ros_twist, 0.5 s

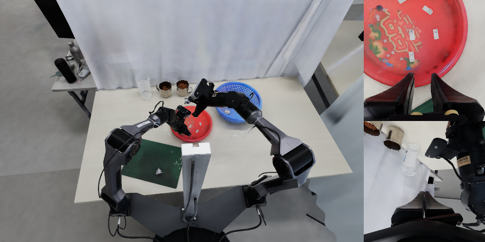R 355 -38 325, 52 62 -58, -83 53 -17, 2. L 338 1 90, 17 -32 -93, -74 -66 9, 25. Camera -161 35 972, 53 -3 -85, -6 -100 0

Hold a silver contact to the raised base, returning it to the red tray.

right_twist: {linear: {x: 0.047, y: 0.007, z: -0.001}, angular: {x: 0.31, y: 0.44, z: 0.01}}
right_gripper: {position: 0.000}
left_twist: {linear: {x: 0.059, y: -0.018, z: -0.066}, angular: {x: 0.25, y: 0.07, z: 0.25}}
left_gripper: {position: 0.025}
